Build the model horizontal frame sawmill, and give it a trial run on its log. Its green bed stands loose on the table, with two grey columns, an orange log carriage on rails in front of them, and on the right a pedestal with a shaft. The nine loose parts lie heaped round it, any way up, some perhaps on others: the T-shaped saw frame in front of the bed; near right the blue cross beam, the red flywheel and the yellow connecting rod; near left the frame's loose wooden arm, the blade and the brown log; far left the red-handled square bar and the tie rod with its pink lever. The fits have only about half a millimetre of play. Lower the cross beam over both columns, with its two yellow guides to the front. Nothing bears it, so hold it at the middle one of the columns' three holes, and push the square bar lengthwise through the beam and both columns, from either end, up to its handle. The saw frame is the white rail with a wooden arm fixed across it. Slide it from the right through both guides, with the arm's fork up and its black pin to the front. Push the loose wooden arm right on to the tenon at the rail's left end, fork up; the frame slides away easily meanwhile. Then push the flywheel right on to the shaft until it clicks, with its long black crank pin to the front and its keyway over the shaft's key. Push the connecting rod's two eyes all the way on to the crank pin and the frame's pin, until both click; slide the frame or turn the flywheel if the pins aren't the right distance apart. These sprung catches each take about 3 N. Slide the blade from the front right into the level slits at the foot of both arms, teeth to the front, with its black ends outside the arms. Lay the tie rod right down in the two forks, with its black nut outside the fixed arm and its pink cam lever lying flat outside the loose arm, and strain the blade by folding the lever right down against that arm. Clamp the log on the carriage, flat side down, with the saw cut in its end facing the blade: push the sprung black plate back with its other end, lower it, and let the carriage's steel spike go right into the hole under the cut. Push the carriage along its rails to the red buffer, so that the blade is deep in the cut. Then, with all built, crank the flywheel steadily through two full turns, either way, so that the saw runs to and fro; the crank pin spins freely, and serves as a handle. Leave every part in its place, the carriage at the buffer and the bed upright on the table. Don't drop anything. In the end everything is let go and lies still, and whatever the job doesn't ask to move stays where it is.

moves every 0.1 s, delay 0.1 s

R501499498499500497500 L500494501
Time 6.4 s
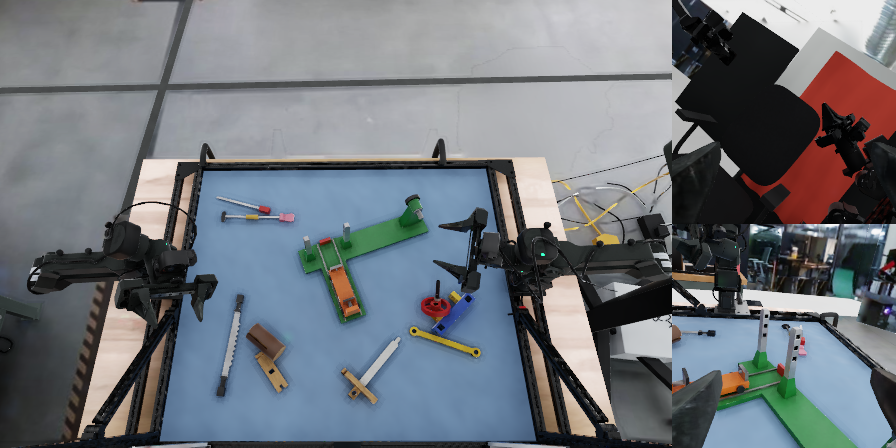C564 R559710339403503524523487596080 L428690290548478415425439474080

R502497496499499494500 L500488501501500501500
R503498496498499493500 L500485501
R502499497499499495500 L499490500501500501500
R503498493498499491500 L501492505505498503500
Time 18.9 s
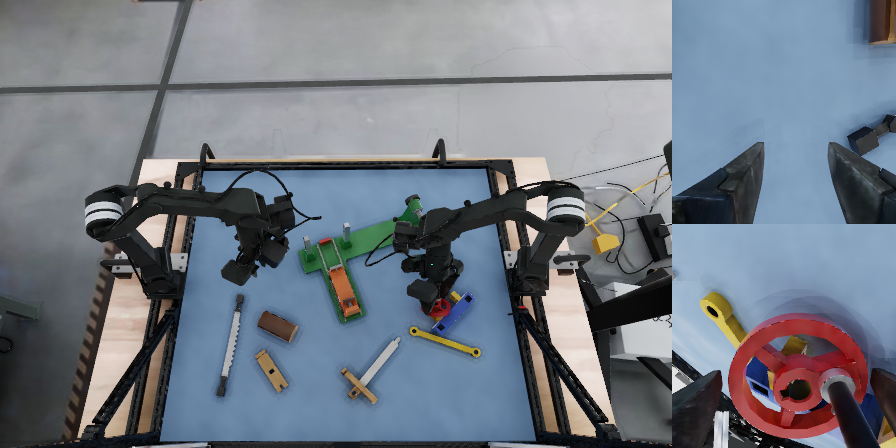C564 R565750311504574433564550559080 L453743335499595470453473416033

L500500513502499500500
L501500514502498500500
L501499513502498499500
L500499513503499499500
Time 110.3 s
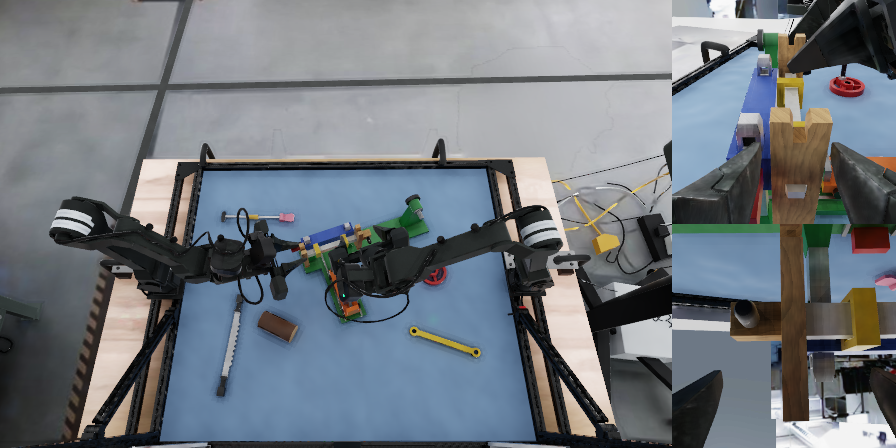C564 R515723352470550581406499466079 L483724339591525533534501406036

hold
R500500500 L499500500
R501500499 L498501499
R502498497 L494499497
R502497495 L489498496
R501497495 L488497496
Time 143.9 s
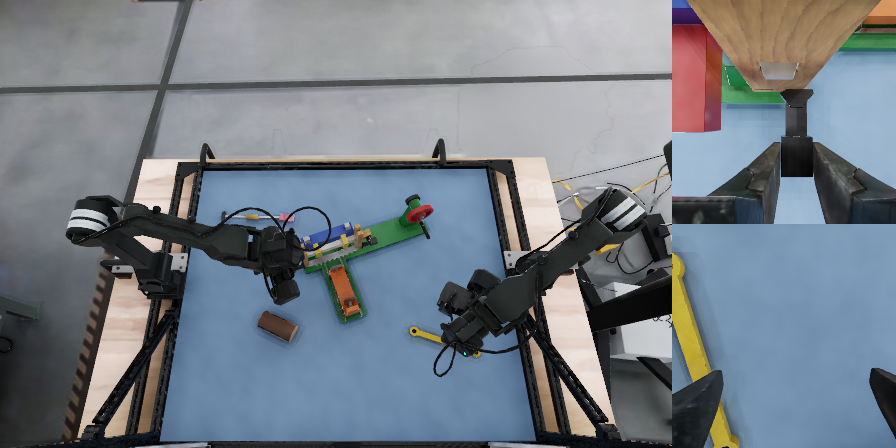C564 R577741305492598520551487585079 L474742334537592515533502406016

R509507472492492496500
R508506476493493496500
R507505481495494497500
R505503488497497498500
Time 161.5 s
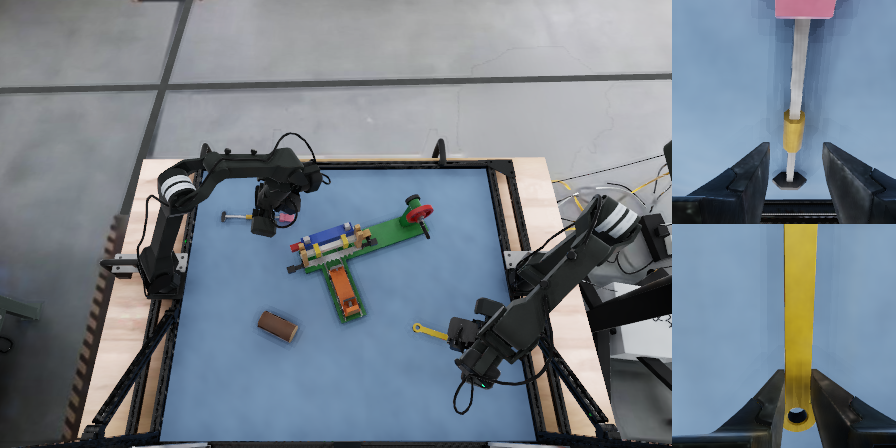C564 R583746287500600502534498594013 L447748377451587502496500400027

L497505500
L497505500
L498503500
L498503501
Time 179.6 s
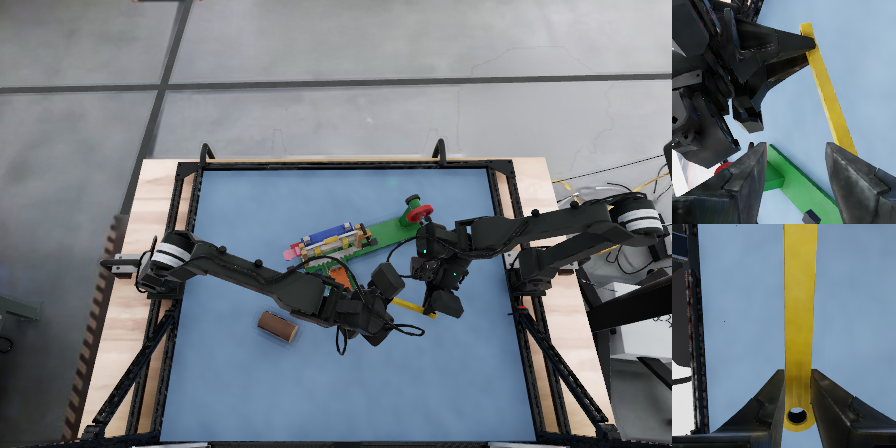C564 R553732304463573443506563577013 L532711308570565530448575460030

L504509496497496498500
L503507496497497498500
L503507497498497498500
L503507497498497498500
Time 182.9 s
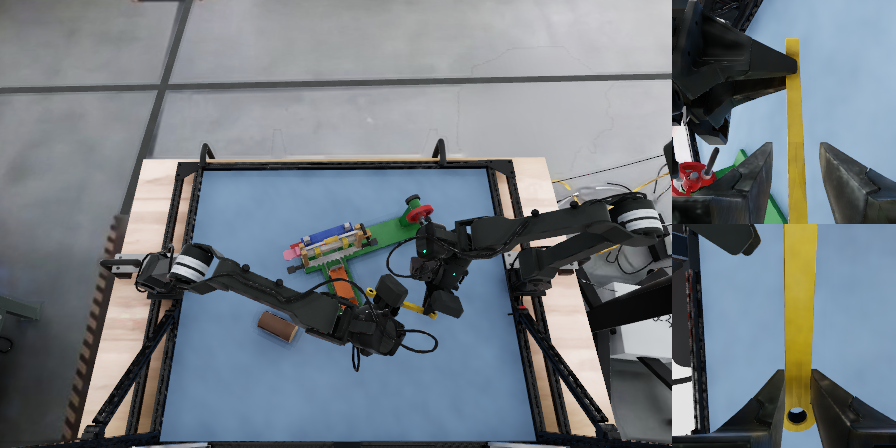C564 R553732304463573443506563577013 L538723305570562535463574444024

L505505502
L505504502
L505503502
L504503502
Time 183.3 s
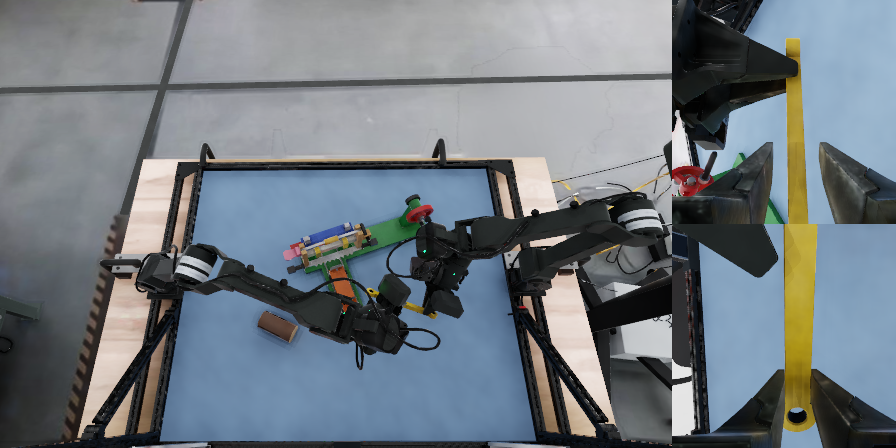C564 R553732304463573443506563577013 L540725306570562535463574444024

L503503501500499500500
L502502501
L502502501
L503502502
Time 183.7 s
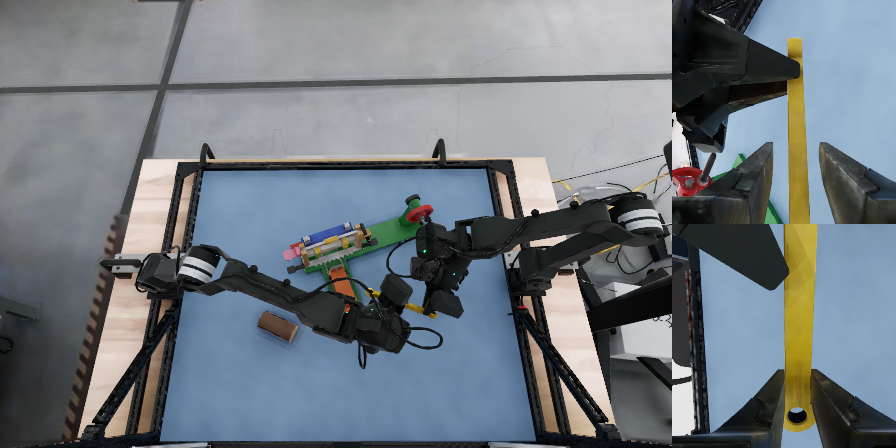C564 R553732304463573443506563577013 L540726306570562536463574444024

L503502501
L503501501
L502502501
L502502500
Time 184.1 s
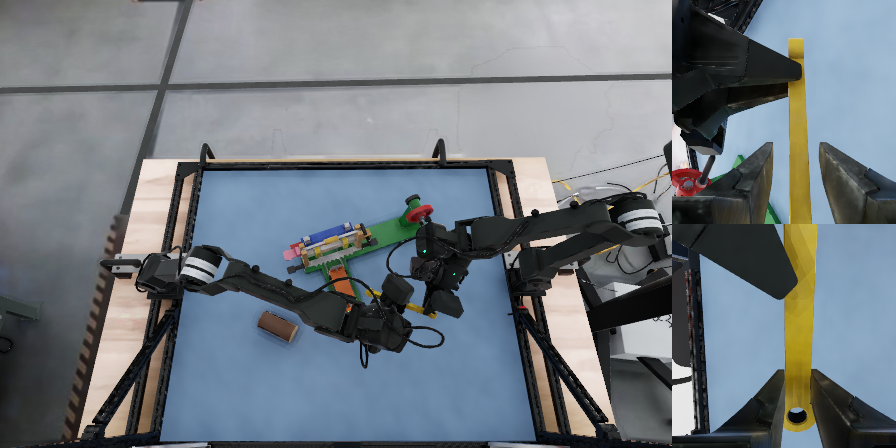C564 R553732304463573443506563577013 L541726307570562536464574444024

L502502500
L502502501
L502502501
L502501501
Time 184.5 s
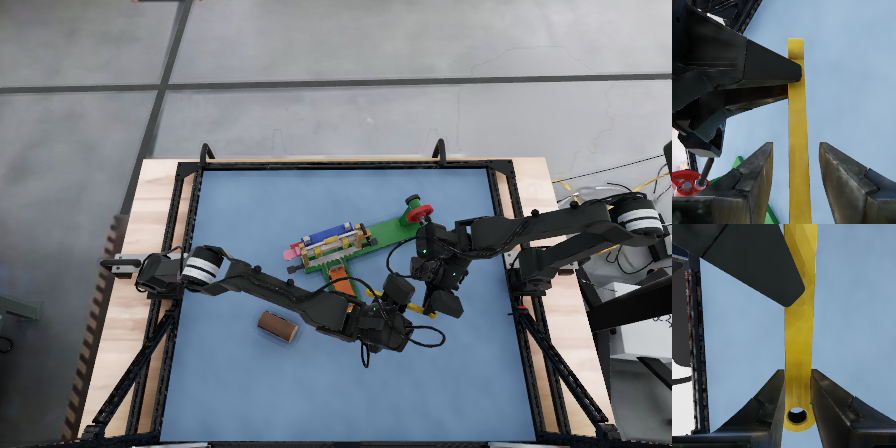C564 R553732304463573443506563577013 L542727307570562536464574444024

L502501501
L502503501
L503503501
L502501500
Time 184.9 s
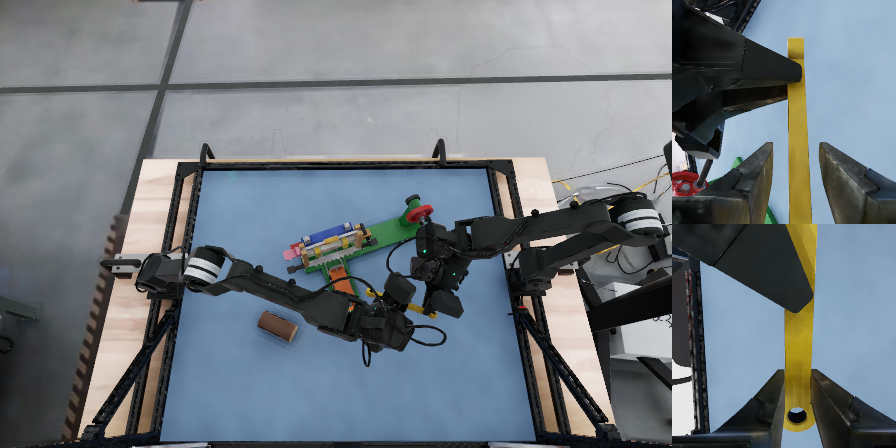C564 R553732304463573443506563577013 L543728307570562536464574444024

hold
hold
hold
hold
L500500500500500499476
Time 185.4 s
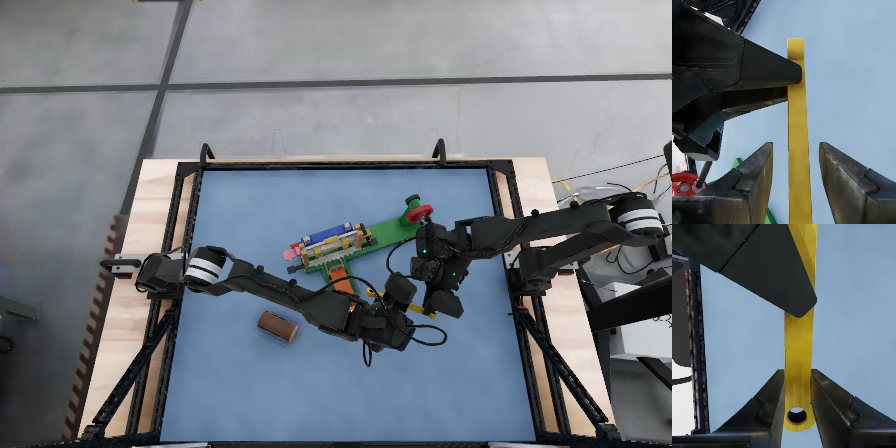C564 R553732304463573443506563577013 L543728307570562536464574444024

L500500500500500500476
L500500500500500500488
L500500500500500500491
L500501500501500500491
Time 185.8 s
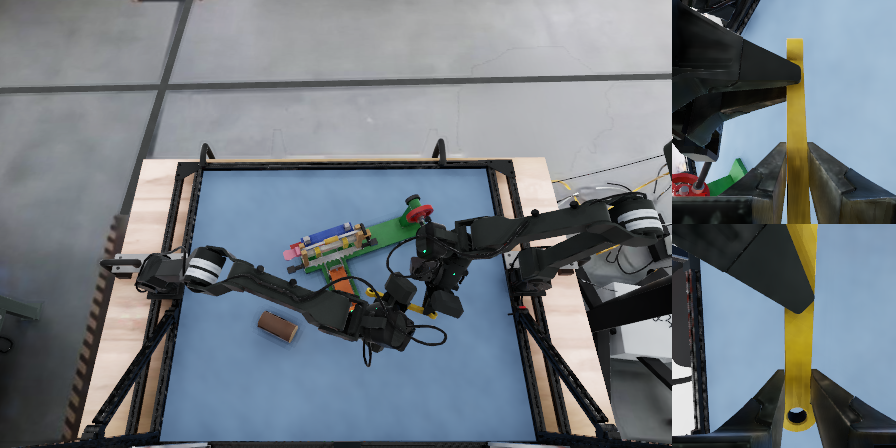C564 R553732304463573443506563577013 L543728307570562536463574444010

L500500500500500500491
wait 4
R500500500500500500514
R500499500500500501514
R500500500500500500512
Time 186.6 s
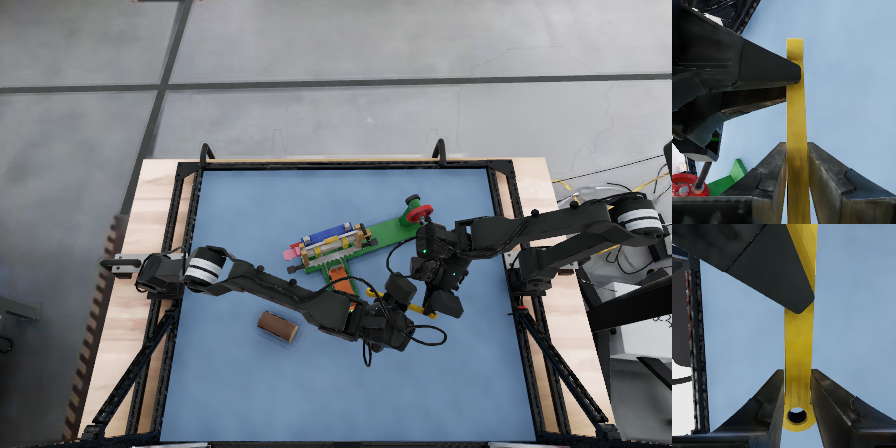C564 R553732304463573443506563577023 L543728307570562536463574444010

hold
hold
hold
hold
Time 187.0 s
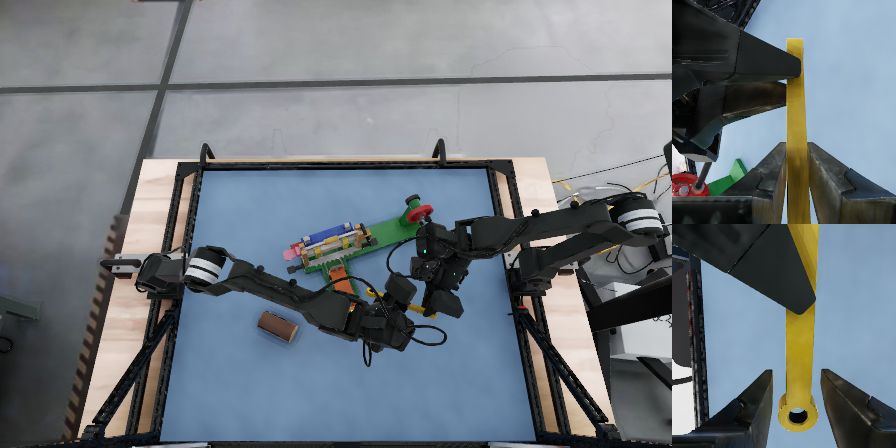C564 R553732304463573443506563577025 L543728307570562536463574444010

hold
R501500500
R502497503
R504494505
R507487510
R510482515
R510481516
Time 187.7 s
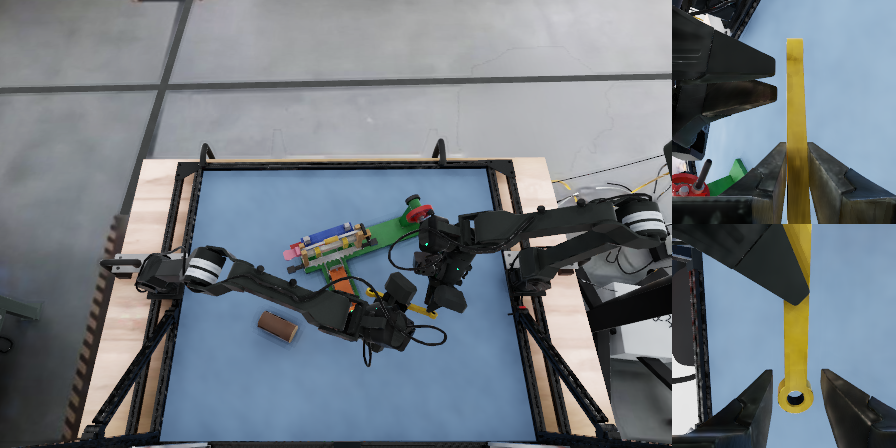C564 R556727308463573443506563577025 L543728307570562536463574444010

R509483514
R505490507
R502497502
hold
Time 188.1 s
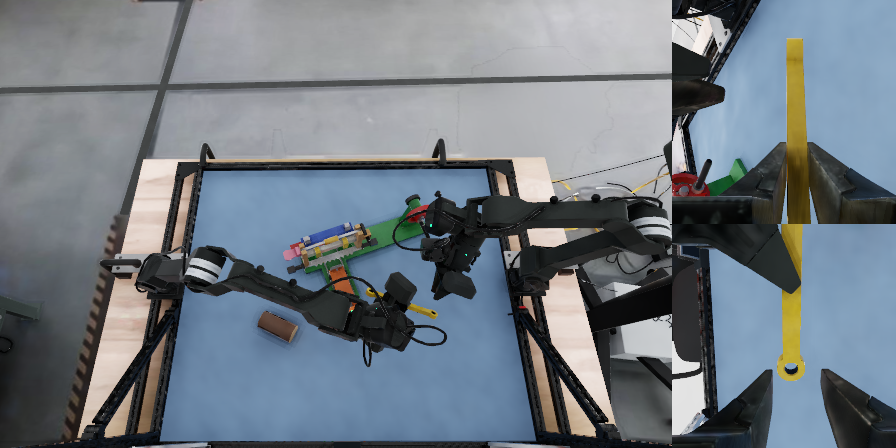C564 R558723311463573443506563577025 L543728307570562536463574444010

hold
hold
R501500506502502502515 L501500504498498499491
R503500512503505503515 L502500508495495499491
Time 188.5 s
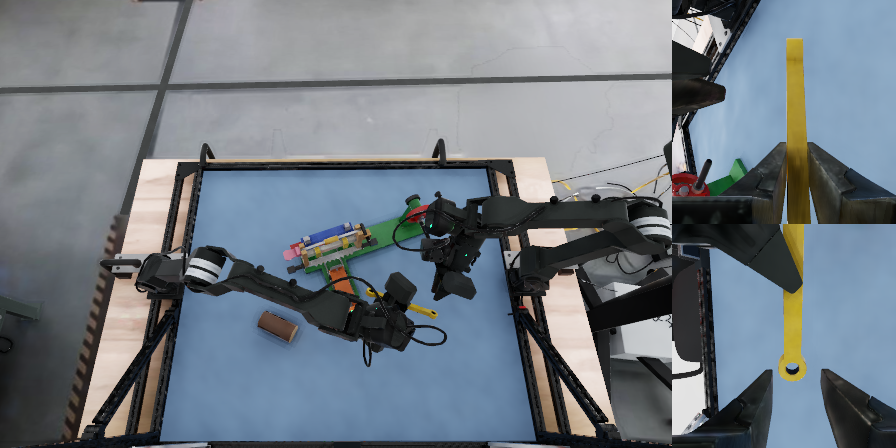C564 R558723311462573443506563577028 L543728307570562536464574444010

R503500513503505503509 L501500508494495499491
R502501511503504503500 L501501510492494499491
R502501511503504503500 L502501512490493499491
R502501511503505503500 L503500513489492499491
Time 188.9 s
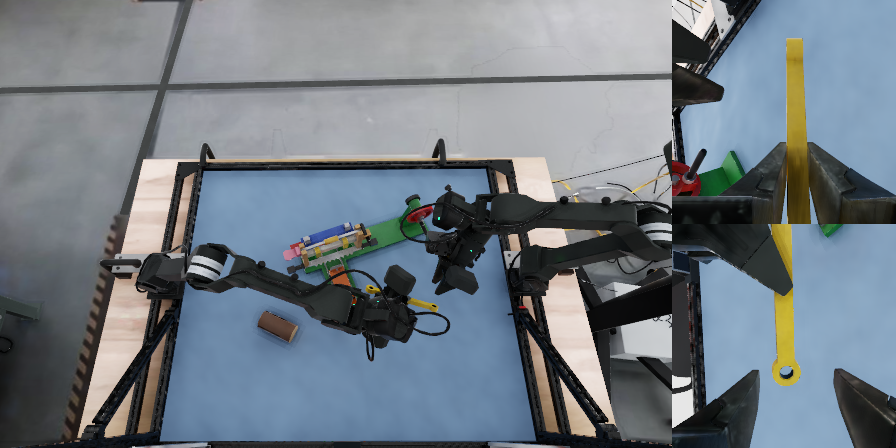C564 R559723316455573449509560579039 L544728312568564535471568433010

R502501511503505503500 L503501515490492499491
R502501511503504503500 L502501515490491499491
R502501512503504503500 L502501514489491498491
R503501513503505504500 L502501512490493498491
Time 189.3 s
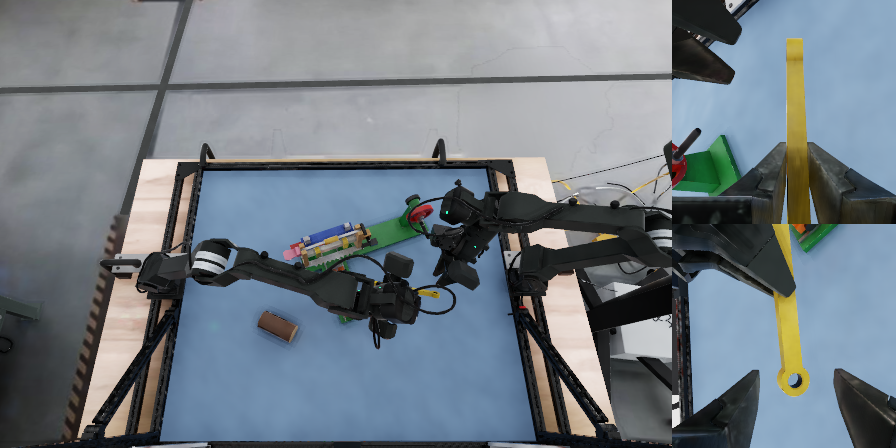C564 R560723320450573454511558581039 L545728317565567535480559422010

R503501514503506504500 L502502510492494499491
R502500510503504503500 L501500507495496500491
R502500510503504503500 L501500506495496500491
R503501513503505503500 L501502508494495499491
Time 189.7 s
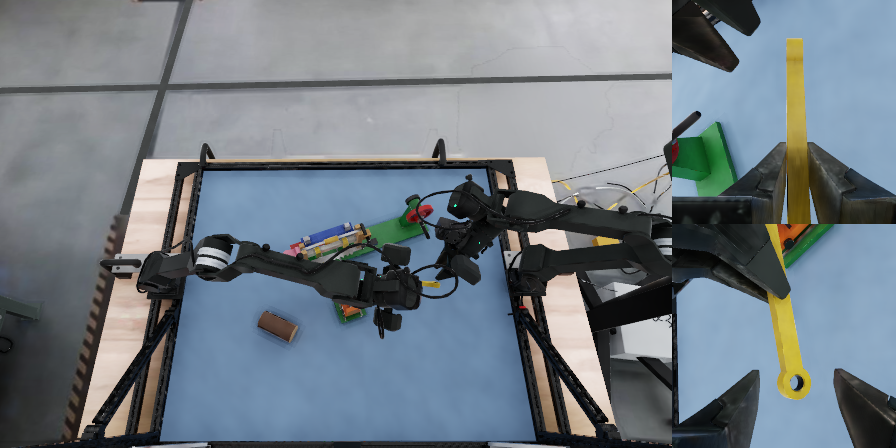C564 R561724325443572461514555582039 L545728321563570533488552415010

R502501511503505503500 L501501506495496499491
R502501510503504503500 L502500510494495499491
R502501511503504503500 L503500512491493499491
R502501511502505503500 L502501512490492499491
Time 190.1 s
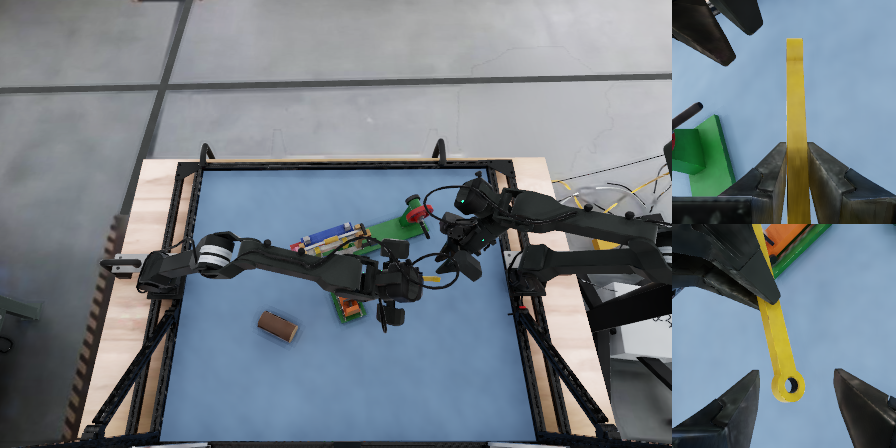C564 R561724330438571468517552583039 L546728324562572532494545411010

R503501511503505503500 L501502511492493499491
R503501514503505503500 L501502509493495499491
R502501511503504503500 L502501506495496499491
R503501510503504503500 L502500507495496499491
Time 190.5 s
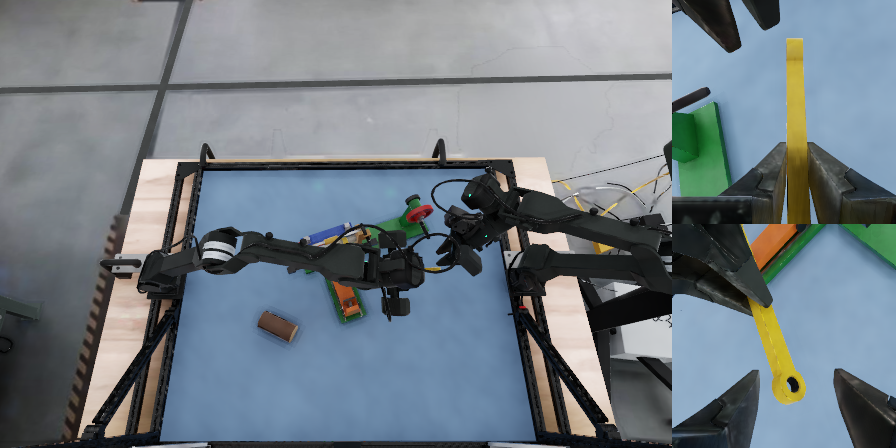C564 R562724335432569475520550584039 L547728329561574529505534406010

R503500513503505504500 L501501508494495500491
R502500511502505503500 L501501506495496500491
R502501509503504503500 L502501510493494499491
R502501509503503503500 L502502511491493499491
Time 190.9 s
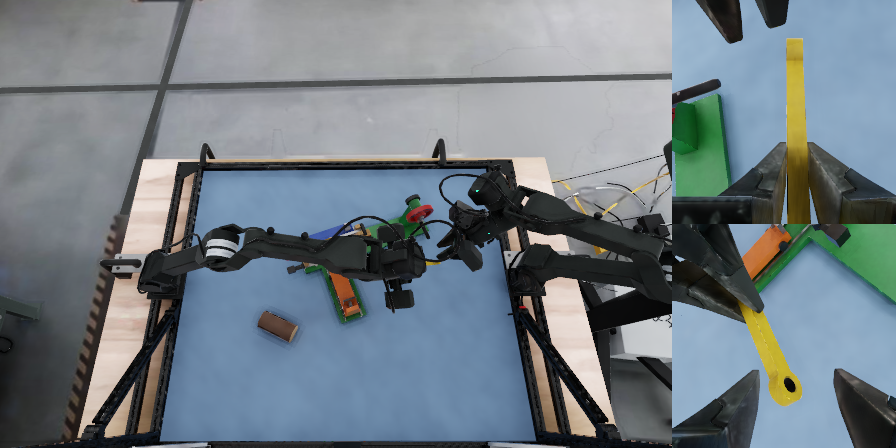C564 R563724339428567481523548585039 L547728331559575528510528405010

R502501510502504502500 L502502513491493499491
R501500507502503502500 L502502510494495499491
R502500507502503502500 L502503506495496499491
R502501509502504502500 L501505505495496499491
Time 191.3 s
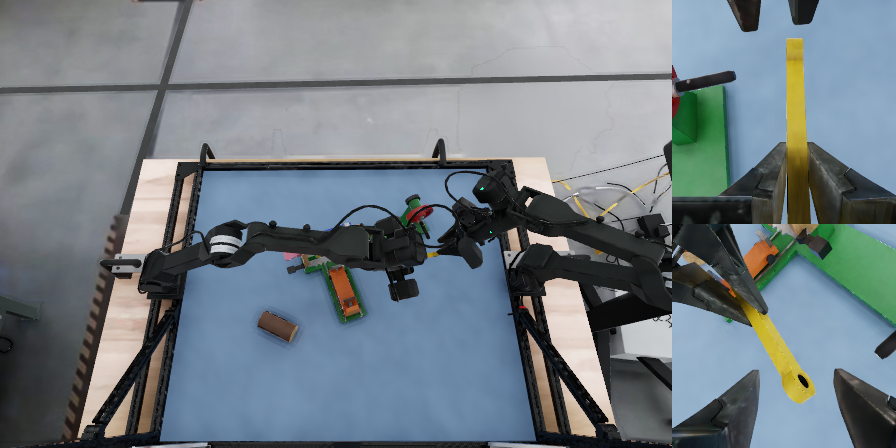C564 R564725342425565487526546585039 L548729335558577525519517403010

R502501510502504502500 L501505506496496499491
R502501507502503502500 L501504505497497500491
R502500506502502502500 L501503503497498500491
R501500506501502502500 L501503503497498499491
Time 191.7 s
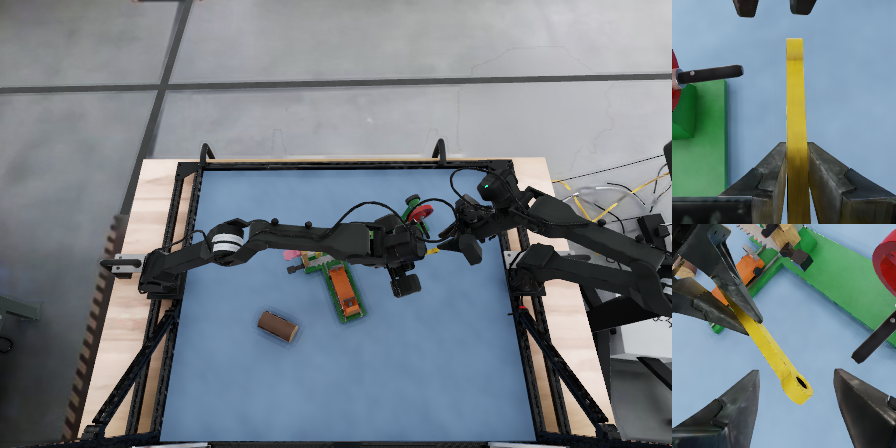C564 R564725345423563493528545585039 L548730338558578524524512404010

R501500507501503502500 L501504503497498500491
R501500506502502502500 L500505504497498500491
R501500505502502501500 L501502504497498499491
R501501504 L500503503498498500491
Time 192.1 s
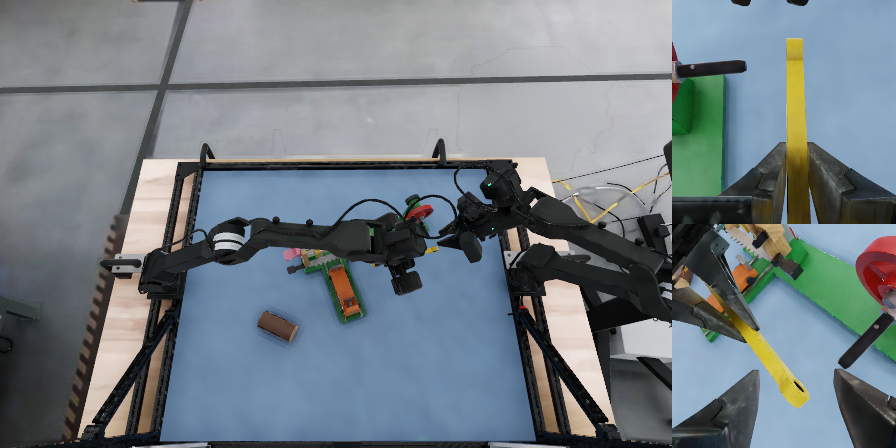C564 R565725348421561496530544585039 L548732339558579523527508404010

R501500504501502501500 L501501502498498500491
R501500504 L501503503
R501500503501501501500 L500504503498499500491
R501500503 L500503502
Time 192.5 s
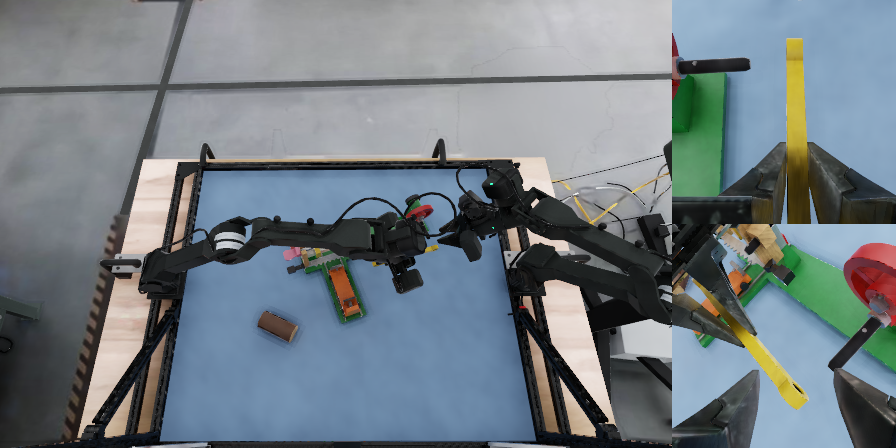C564 R565725349420561499531543585039 L549732340557579522528507404010

R501501503500501501500 L500502502498499500491
R500500503501502501500 L501501501498498499491
R500500503 L501503501
R501500503 L500503501
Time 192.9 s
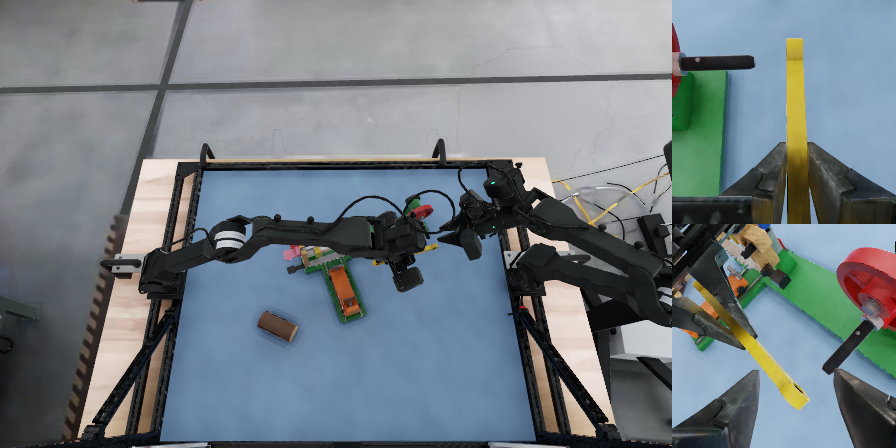C564 R565725350420560500532543585039 L549733340557579522530504405010

R501500503500501501500 L500502502499499500491
R500500503 L500502503
R500501502501501501500 L501502502498499500491
R501500503 L500503502
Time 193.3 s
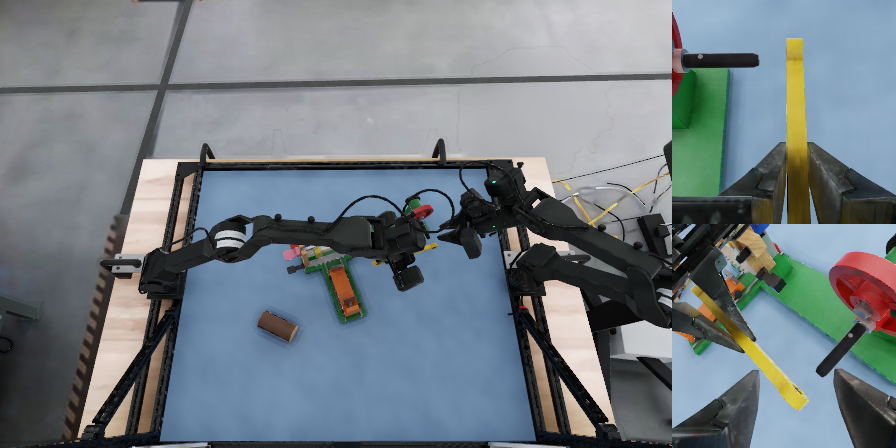C564 R565725352419559502533542584039 L549733341557579522532503405010

R501500503501502501500 L500503502498499500491
R501499503 L500503500
hold
hold
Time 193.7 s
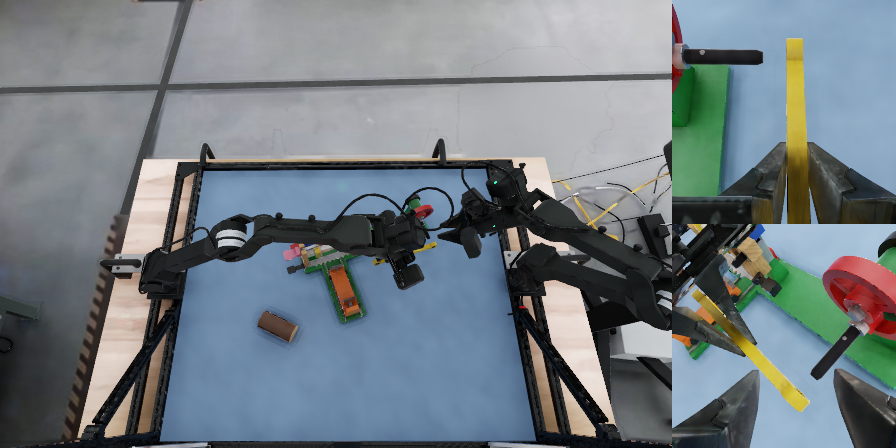C564 R566725353419558504534542584039 L549734342557580520532501405010

hold
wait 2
L499500503500499500506
L499499505
L498500506
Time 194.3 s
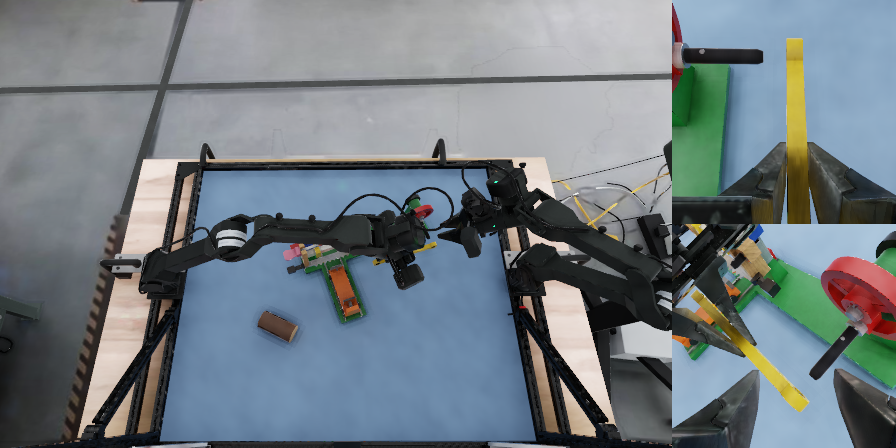C564 R566725353419558504534542584039 L549735342556580521533501406010

L497499507
L498499506
L498500504
L499500504
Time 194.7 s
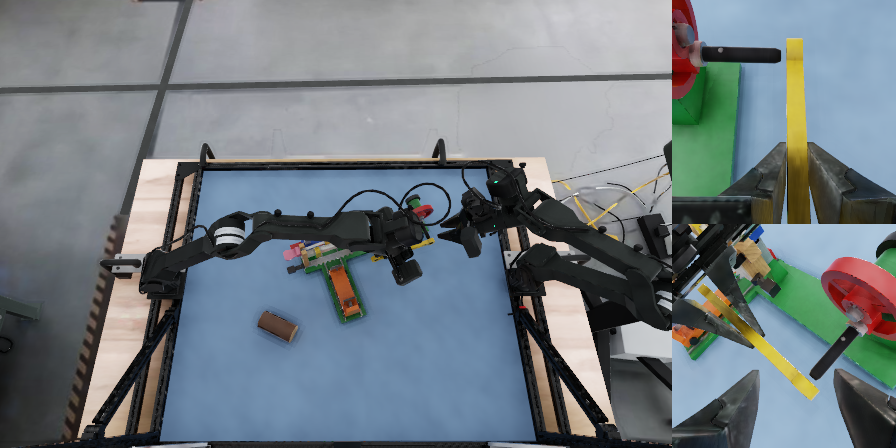C564 R566725353419558504534542584039 L548734345556580521534501406010

L499500503
L499499505
L498500505
L498501504
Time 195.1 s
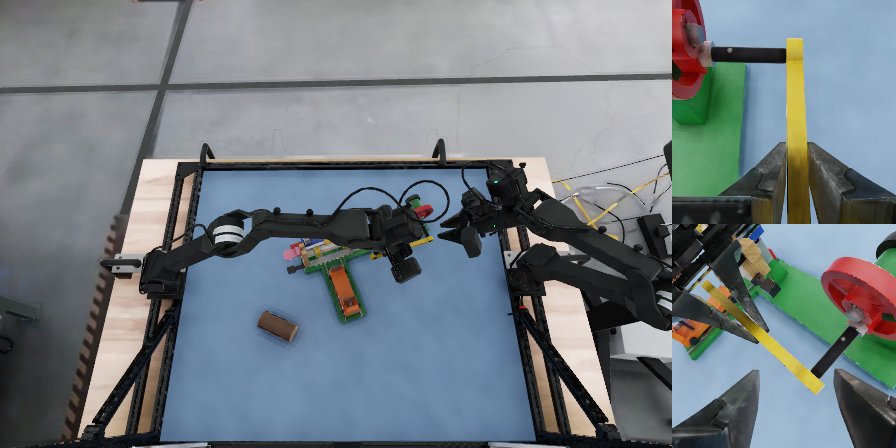C564 R566725353419558504534542584039 L547734346556580521533501406010

L498500504
L499500504
L499499504
L499500504
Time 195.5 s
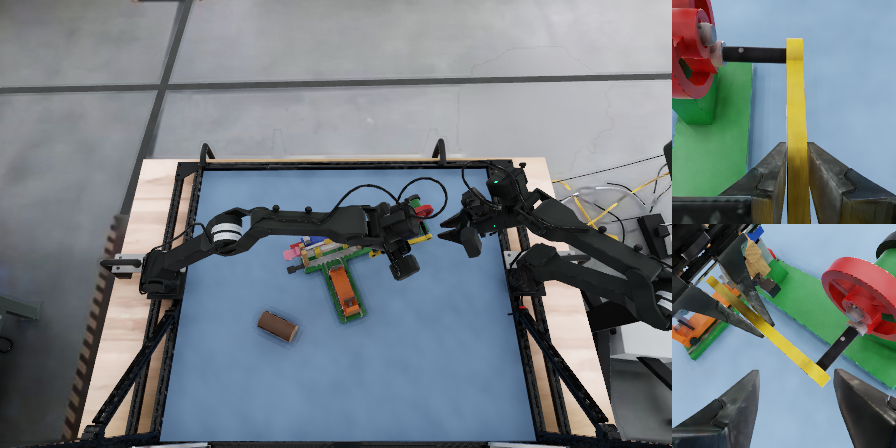C564 R566725353418558504534542584039 L547734348556580521533501406010

L499500503
L499500502
L499500501
L499500503
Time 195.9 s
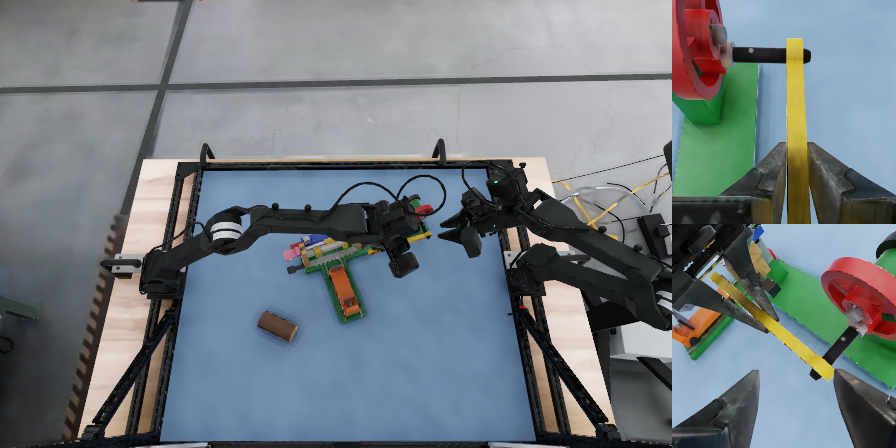C564 R566725353418558504534542584039 L546734349556580521534501406010

L499500503
L499500502
L499500503
L499500502
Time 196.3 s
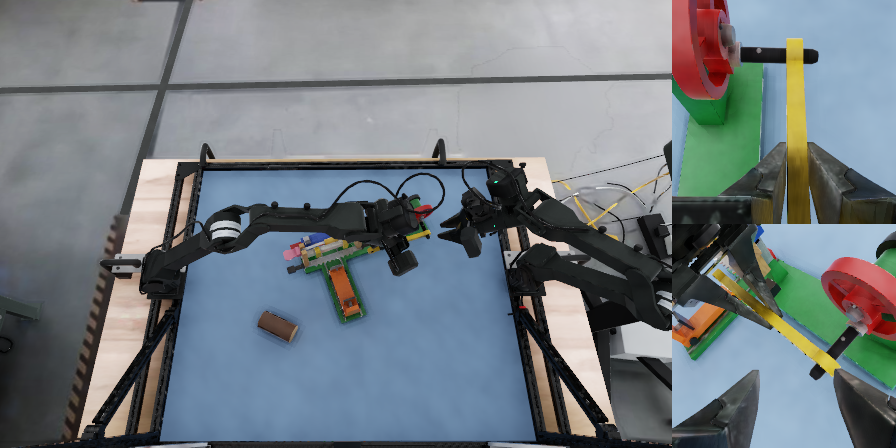C564 R566725353418558504534542584039 L546734350556580521534501406010

L499500502
L499500502
L499500502
L499500502
